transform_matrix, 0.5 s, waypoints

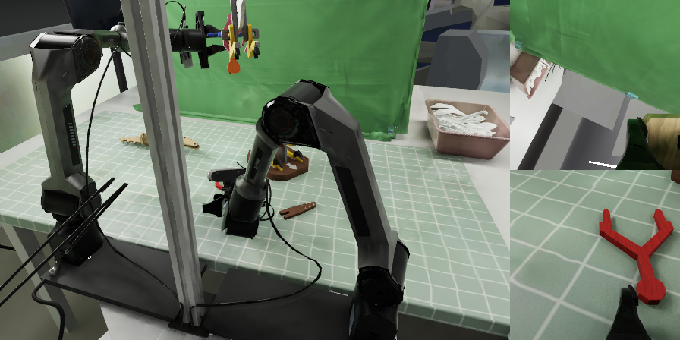R 223 42 27, 80 39 -45, 44 -90 1, 45. L 502 150 346, 69 -71 -12, 36 20 91, 24. Camera -390 -207 531, 81 25 -54, 29 -96 0
right matrix: 0.399 0.441 0.804 0.223 0.209 -0.897 0.389 0.042 0.893 0.013 -0.450 0.027; gripper: 0.045
left matrix: 0.626 0.360 0.691 0.502 0.673 0.198 -0.713 0.150 -0.393 0.912 -0.118 0.346; gripper: 0.024

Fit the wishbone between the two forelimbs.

right matrix: 0.383 0.441 0.811 0.247 0.196 -0.897 0.395 0.055 0.903 0.007 -0.430 0.009; gripper: 0.044
left matrix: 0.626 0.360 0.691 0.502 0.672 0.200 -0.713 0.150 -0.395 0.911 -0.117 0.346; gripper: 0.000
